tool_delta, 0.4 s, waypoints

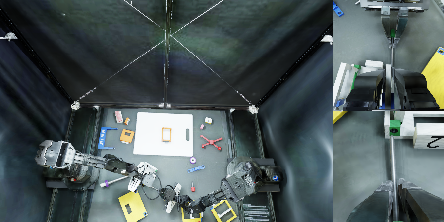R -9 1237 80, -78 49 39, 45 0 89, 4. L -75 1182 123, 48 85 -21, -41 0 -91, 9. Camera 1254, 2 91 42, 100 -3 0

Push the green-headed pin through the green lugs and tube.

R495497493501499499496 L500500500500500500491
